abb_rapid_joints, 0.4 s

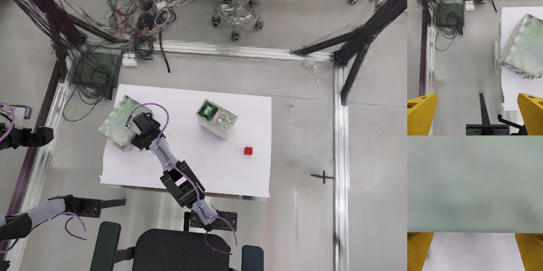R joints 41 121 84 -19 -12 -19, 366 58 44, 27 52 -81, 90 -44 2, 93. L joints 13 77 97 -83 6 12, 275 358 299, 47 1 -88, 0 -100 -1, 93. Camera 118 -255 1075, 24 2 -97, 9 -100 0
T_ROB_R: MoveAbsJ [41.4,121.2,83.9,-19.0,-12.1,-19.1], vmax, fine, tool0;
T_ROB_R: g_MoveTo 93.0;
T_ROB_L: MoveAbsJ [13.1,76.8,97.1,-82.9,5.7,12.3], vmax, fine, tool0;
T_ROB_L: g_MoveTo 93.0;

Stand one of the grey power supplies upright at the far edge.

T_ROB_R: MoveAbsJ [44.6,132.5,103.5,-24.2,-10.3,-14.7], vmax, fine, tool0;
